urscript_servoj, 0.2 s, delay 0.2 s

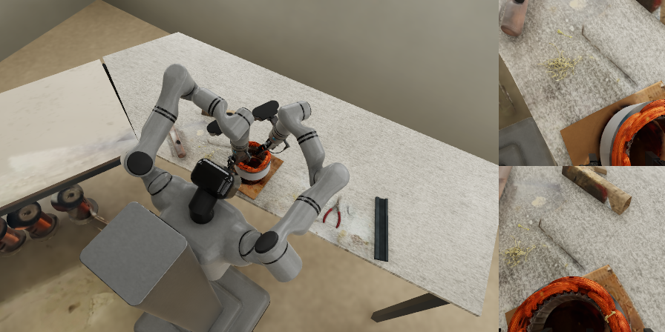R joints 87 91 -110 -63 -98 -93 172, 381 35 102, 6 32 -95, 91 -40 -7, 58. L joints -102 -72 141 98 78 92 -343, 277 83 103, 13 13 -98, 92 -40 7, 58. Camera -210 -299 1125, 42 29 -86, 57 -82 0
servoj([1.5189, 1.5816, -1.9205, -1.0938, -1.7166, -1.6162, 2.9958]) # right
rq_move(29) # right
servoj([-1.7783, -1.2551, 2.4528, 1.7111, 1.3579, 1.6111, -5.9943]) # left
rq_move(31) # left

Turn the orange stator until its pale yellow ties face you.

servoj([1.5080, 1.5994, -1.9309, -1.0901, -1.7295, -1.5971, 2.9928]) # right
rq_move(31) # right
servoj([-1.7814, -1.2532, 2.5033, 1.7243, 1.3597, 1.5593, -5.9935]) # left
rq_move(32) # left
